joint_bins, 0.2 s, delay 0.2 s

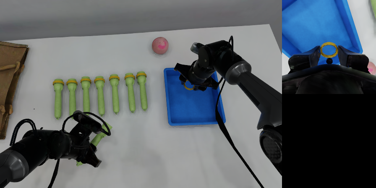R joints 9 134 -102 1 58 45, 467 -180 85, 11 4 -99, 52 85 9, 39. L joints -22 104 -48 -14 33 32, 274 161 88, 9 -19 -98, 66 75 -9, 22. Camera 166 18 747, 38 -4 -92, -8 -100 0

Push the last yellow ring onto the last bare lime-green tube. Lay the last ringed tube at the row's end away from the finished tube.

131 122 136 144 127 110 0 135 118 136 113 131 157 0
